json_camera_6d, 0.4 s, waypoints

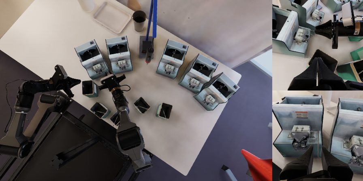R -166 -102 920, -40 -74 53, 90 -43 8, 14. L -308 -46 818, 65 -15 74, 54 78 -31, 0. Camera 989, 1 -17 -98
{"right": {"position": [-0.166, -0.102, 0.920], "rotation": [-0.170, -0.512, -0.842, 0.899, -0.430, 0.080], "gripper": 0.014}, "left": {"position": [-0.308, -0.046, 0.818], "rotation": [0.530, -0.610, -0.590, 0.545, 0.777, -0.314], "gripper": 0.000}}

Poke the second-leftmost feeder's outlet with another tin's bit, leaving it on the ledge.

{"right": {"position": [-0.151, -0.024, 0.849], "rotation": [-0.551, -0.554, -0.624, 0.776, -0.615, -0.140], "gripper": 0.015}, "left": {"position": [-0.280, -0.013, 0.818], "rotation": [0.626, -0.542, -0.560, 0.417, 0.840, -0.347], "gripper": 0.000}}
